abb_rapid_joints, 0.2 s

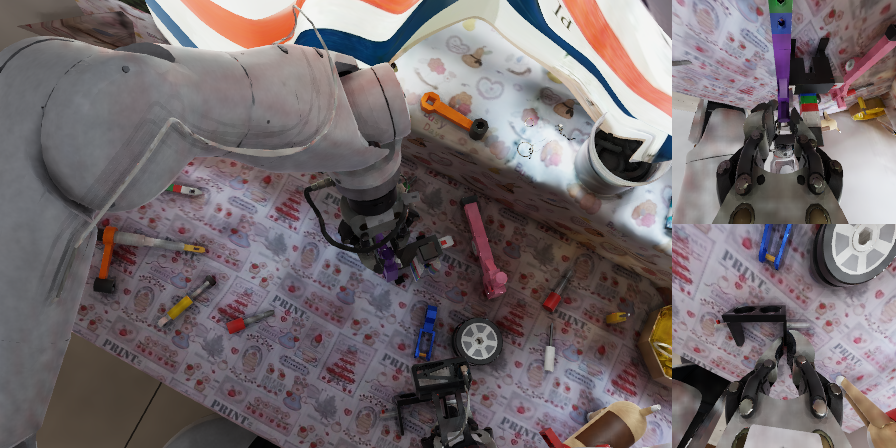R joints 15 -85 -71 -122 58 32 -30, 240 -97 15, 29 22 -93, 61 -79 0, 4. L joints -23 -80 62 -76 -126 36 -30, 389 77 117, -27 -35 -90, 74 -67 4, 16. Camera 202 52 1030, 20 11 -97, 46 -89 0
T_ROB_R: MoveAbsJ [14.7,-84.7,-70.7,-121.6,57.6,32.0,-29.7], vmax, fine, tool0;
T_ROB_R: g_MoveTo 3.6;
T_ROB_L: MoveAbsJ [-22.8,-80.4,61.6,-76.1,-125.9,36.0,-30.3], vmax, fine, tool0;
T_ROB_L: g_MoveTo 15.5;

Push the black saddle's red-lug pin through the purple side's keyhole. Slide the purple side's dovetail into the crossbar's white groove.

T_ROB_R: g_MoveTo 0.0;
T_ROB_L: MoveAbsJ [-22.5,-80.0,61.9,-75.6,-125.6,36.0,-30.6], vmax, fine, tool0;
T_ROB_L: g_MoveTo 0.0;
